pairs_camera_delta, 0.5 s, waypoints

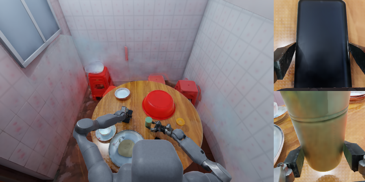R 111 329 1213, -79 -13 60, 54 -61 58, 60. L -104 272 1372, 15 17 97, 96 19 -18, 80. Camera 1192, 0 -69 -72

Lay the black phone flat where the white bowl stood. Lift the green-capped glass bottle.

R: position x=-4 y=-2 z=+2 rotation rx=-0.5 ry=-0.7 rz=-0.6 grip=-41 | L: position x=+3 y=-2 z=+2 rotation rx=+0.5 ry=+0.3 rz=-0.3 grip=-41
